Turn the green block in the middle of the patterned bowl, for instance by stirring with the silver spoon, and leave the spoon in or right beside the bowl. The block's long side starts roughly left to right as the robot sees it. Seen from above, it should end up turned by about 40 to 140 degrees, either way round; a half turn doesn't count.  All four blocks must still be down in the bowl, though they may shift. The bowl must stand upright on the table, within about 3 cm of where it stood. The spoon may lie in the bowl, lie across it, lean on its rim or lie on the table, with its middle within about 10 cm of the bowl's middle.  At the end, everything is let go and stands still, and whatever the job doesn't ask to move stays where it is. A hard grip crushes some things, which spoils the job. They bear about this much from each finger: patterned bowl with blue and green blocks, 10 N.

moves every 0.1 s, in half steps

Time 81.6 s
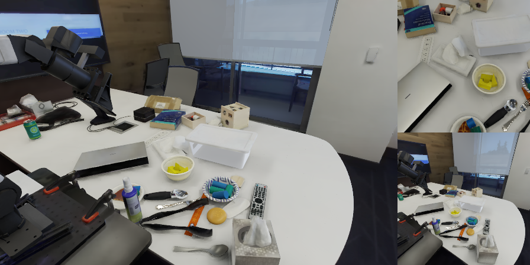C527 R423558416538567564586502448074

R512508497501508502500
R522514493502516506500
R541530486502530511500
R557548478501542516500
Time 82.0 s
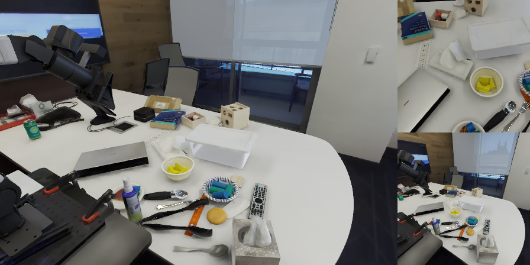C527 R427557416542564565582504443074

R565566475499550520500
R564586471495552525500
R564592471496554527500
R563588469497554525500
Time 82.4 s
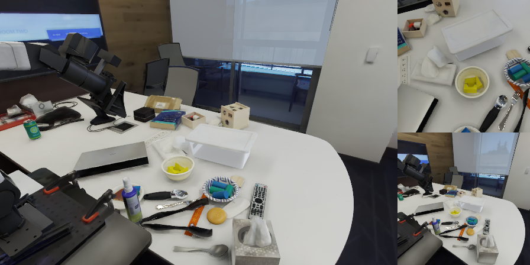C527 R437562414552565555565512425074

R563586469497556525500
R562586467498556527500
R562588467498556527500
R561584466499556524500
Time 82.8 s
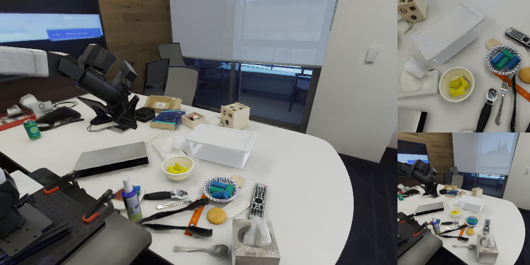C527 R448571410558570542542519411074

R560580468499556524500
R557574471501552523500
R545556478501542516500
R541538483503536512500
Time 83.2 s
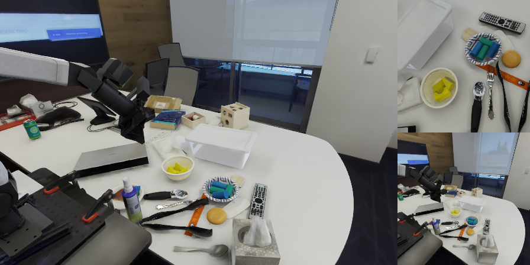C527 R455580407558576529520521404074

R540526489504532509500
R542528487503532508500
R535534485501528509500
R526534485498524508500
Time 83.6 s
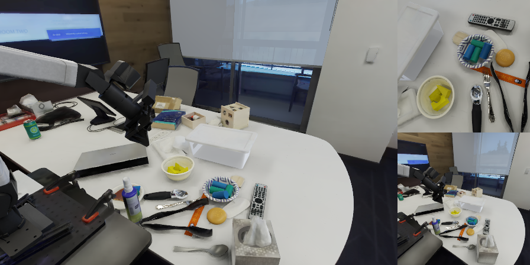C527 R460582406559577524508524403074

R526528488500522507500
R524526489500520507500
R523526488500520507500
R522530486498518508500
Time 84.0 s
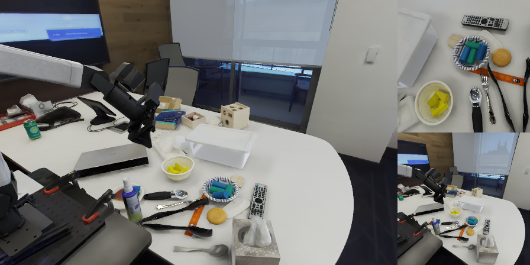C527 R463583406560577521501526403074

R520530487497516507500
R516526488497514507500
R510524489496512505500
R508520490496510505500
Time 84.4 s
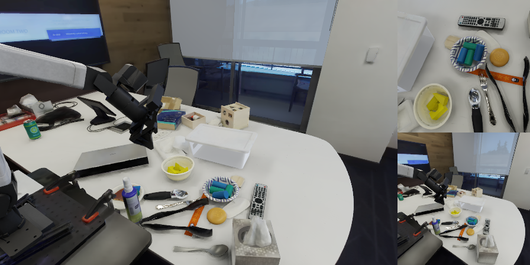C527 R464584405560578519497526403074

R507522488496508505500
R506520491496506505500
R505522490494506506500
R505518490496506505500
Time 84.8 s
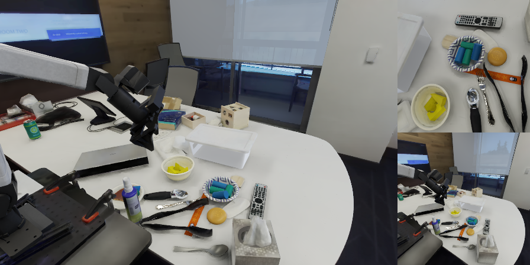C527 R464586405559579517495525403074

R503512493
R502504496
hold
hold
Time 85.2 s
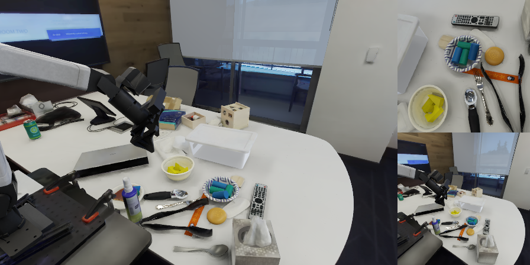C527 R465586404559579516493524403074

hold
R507510503
R513516506501502502500
R530536514500506504492
R546546523502510503492
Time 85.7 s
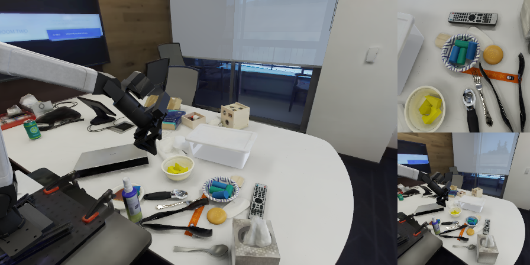C527 R468591405557581514491523403066

R554554529502512503489
R553558528502512503495
R552552526504512502500
R552550526504512502495
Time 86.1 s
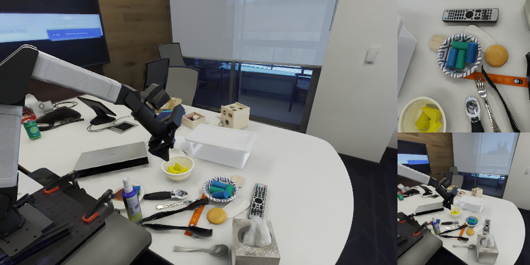C527 R476602409555583510484523404054

R555552527502512503490
R553552528502512503500
R553554528502514503494
R555556527504514502491
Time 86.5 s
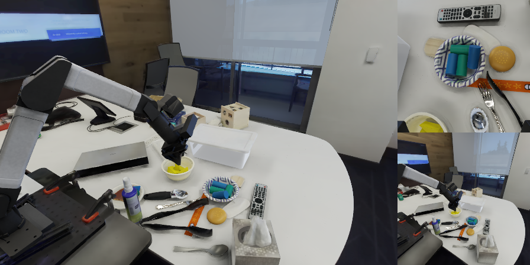C527 R485611414554584507477523405040

R551554524502514503500
R551558520503512505495
R551560520502512503493
R547556517502510503500
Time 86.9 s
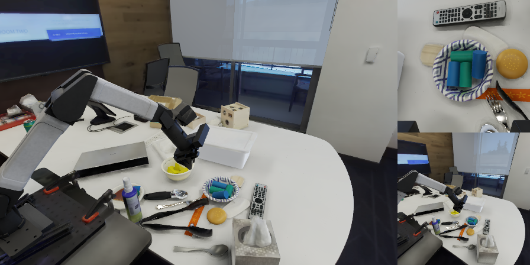C527 R495621418553585504471523407033

R544558512500508504500
R540554510500506504500
R538550507
R524536504
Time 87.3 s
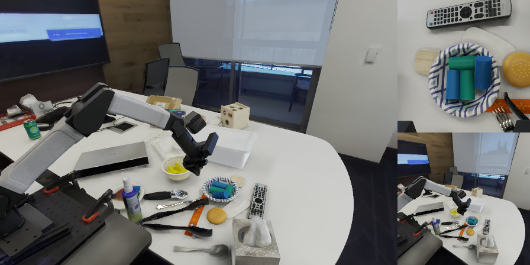C527 R502630419552586502467523408035

R518530503
R517526504
R515526505
R510528501
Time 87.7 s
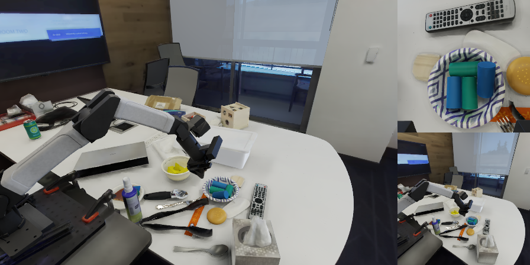C527 R505633419552585502466523409035

R507528500
R503524501
R503520501
R504520502
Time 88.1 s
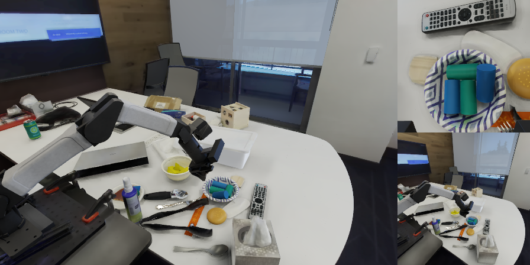C527 R507635419552585502465523409035

R505520504
R501520502
R496516500499494503500
R494512502499494503500
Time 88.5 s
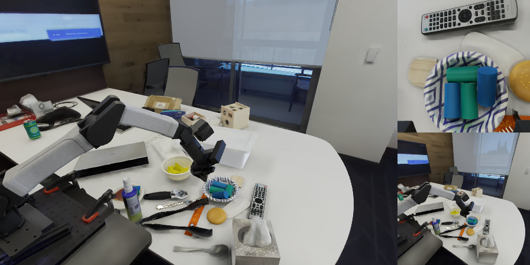C527 R508637419553585502465523409035

R492510503499494503500
R492512503499494503500
R492510503499494503500
R492512503499496503500
R492510503
R494510502
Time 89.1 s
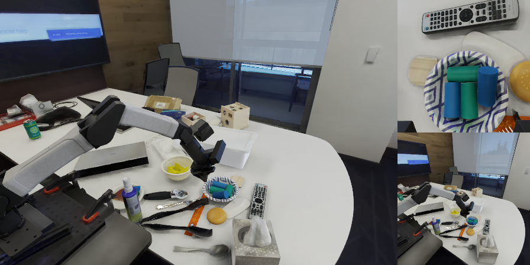C527 R508637419552585502466523409035

R494510502
R496508500
R496506500
hold
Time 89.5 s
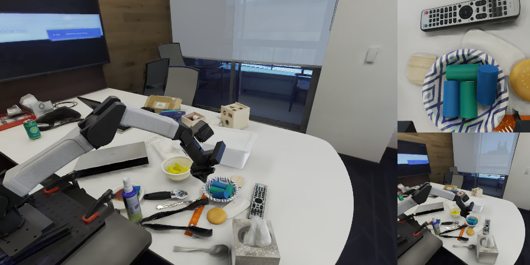C527 R508638419552586502466523409035

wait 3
R502508499
R507512500
R519524500501500497500
R529524501504500495500
R532510501505502492500
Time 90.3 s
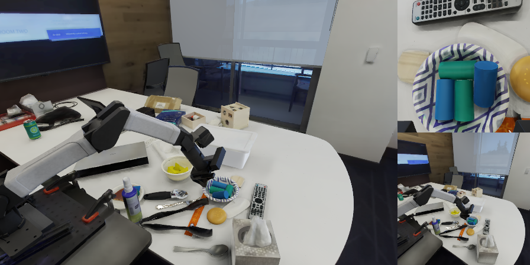C527 R508645419550586502466522408035

R536496501505502492500
R538488504505502490500
R538488504505502490500
R533492503505502492500
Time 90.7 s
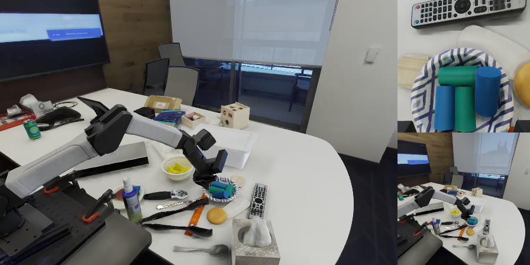C527 R510647419552585503466523409035

R529494501503502493500
R529494501503502493500
R530492502503502493500
R530490502505502492500
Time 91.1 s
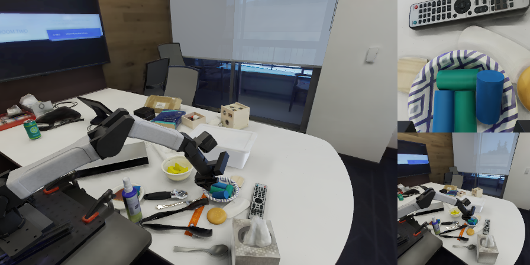C527 R512649419553585503466524409035

R526486500503502493500
R523484499503502493500
R522482500503502493500
R520482501503502493500
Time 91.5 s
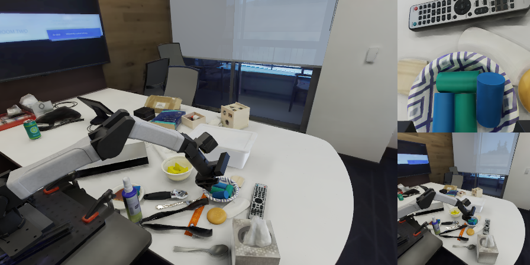C527 R513649419553585503466525409035

R519482500
R519484500
R517484501
R514488500
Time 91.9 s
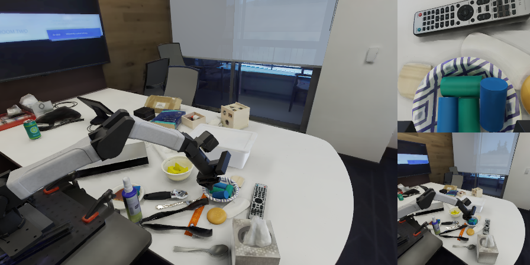C527 R515648419555584504466526410035

R506494498
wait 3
R499508498498500501500
R498516497498500504500
R498516497
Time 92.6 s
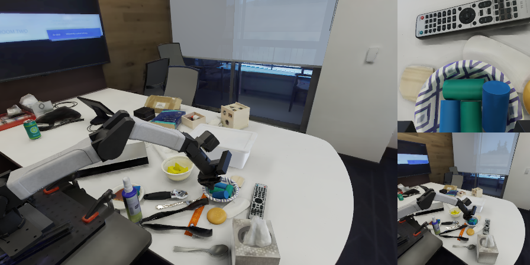C527 R515648419555583504466527410035

R494520494
R491520494498500504500
R491516494
R491518494496500505500
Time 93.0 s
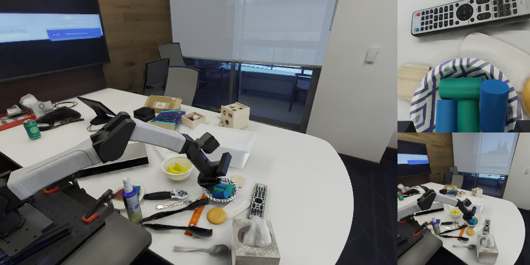C527 R515649419555584503466526410035

R488524493497500507500
R487524491497500507500
R487526491496500505500
R487526491497500507500
R486526490497500507500
R487526491496500505500
R486526490497500507500
R486526490497500507500
R487526491497500507500
R487524491496500505500
R487524491496500505500
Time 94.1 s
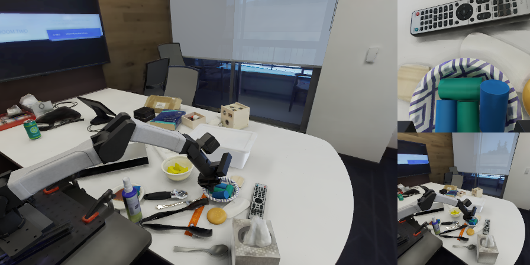C527 R515650419554584503466526410035

R487524491496500505500
R487522491496500505500
R488522493
R492508498
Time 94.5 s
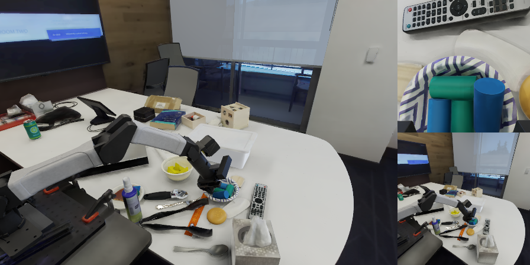C527 R515652418553585502465524409035

R494502502
R493502500
R491502501499498503495
R488502500499498503495
R490502499499500503495
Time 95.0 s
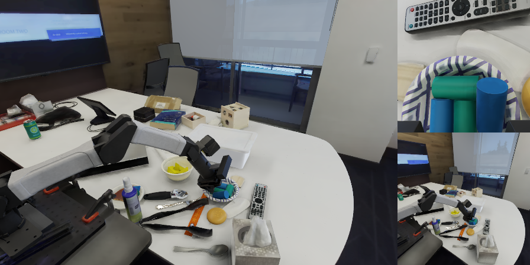C527 R515652418554584503466525409028

R488504496
R488504496
R488504496
R488504496
R488504496497500502495
R488504496497500502495
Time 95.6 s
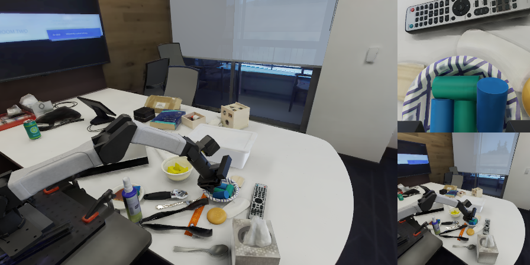C527 R515652419554584503466526410027

R487504494498500504495
R487504494498500504495
R487504494498500504495
R487504494496500505507
